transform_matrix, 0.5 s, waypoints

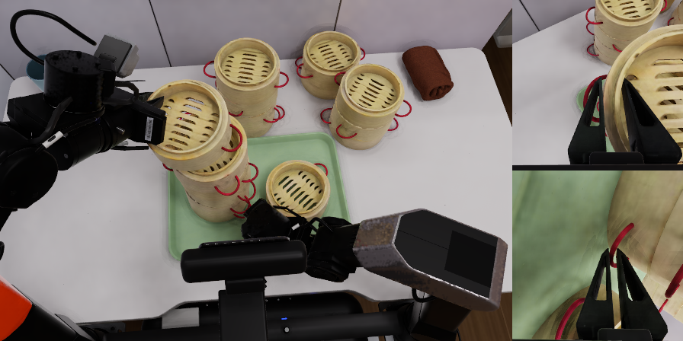R 227 -13 35, 58 48 -66, 51 42 75, 6. L 321 122 318, 71 -38 -59, -48 -88 -1, 15. Camera -31 -15 832, 41 -1 -91, -7 -100 -2
right matrix: -0.637 0.506 0.582 0.227 0.771 0.419 0.479 -0.013 -0.001 0.754 -0.657 0.035; gripper: 0.006
left matrix: 0.516 -0.479 0.711 0.321 -0.288 -0.878 -0.382 0.122 0.807 -0.007 -0.591 0.318; gripper: 0.015

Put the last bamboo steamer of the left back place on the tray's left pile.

right matrix: -0.635 0.506 0.584 0.228 0.772 0.418 0.478 -0.013 -0.002 0.755 -0.656 0.035; gripper: 0.000
left matrix: 0.510 -0.501 0.700 0.310 -0.296 -0.866 -0.404 0.100 0.808 -0.001 -0.589 0.290; gripper: 0.000
